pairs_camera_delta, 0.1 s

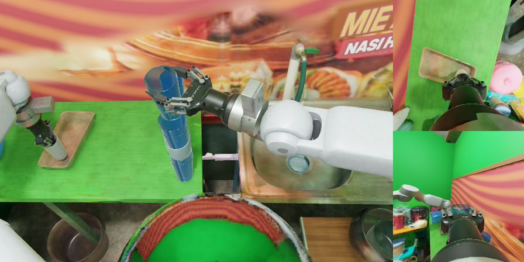R -85 -112 667, -86 -38 34, 49 -77 40, 72. L -491 63 1061, 6 57 82, 17 80 -58, 13. Camera 936, -6 -58 -82

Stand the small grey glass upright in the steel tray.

R: position x=+0 y=+1 z=-1 rotation rx=-0.7 ry=-0.3 rz=+0.4 grip=-17 | L: position x=-1 y=+4 z=+4 rotation rx=+0.0 ry=-0.2 rz=-0.1 grip=+17
